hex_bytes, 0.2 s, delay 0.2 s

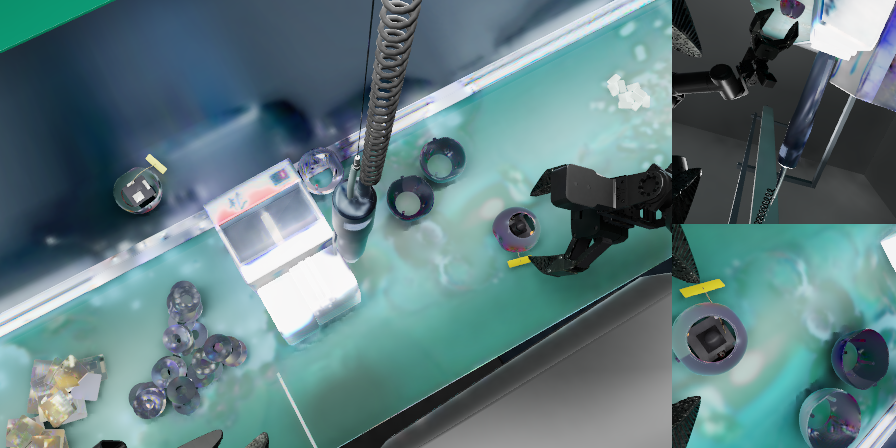R 288 929 215, -46 89 5, 11 0 99, 95. L -88 735 -58, 70 -24 67, -41 -91 11, 94. Camera 948, 0 97 23, 100 0 0

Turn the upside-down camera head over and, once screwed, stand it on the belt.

8028028018037FB7FF6AC800800800800800800000
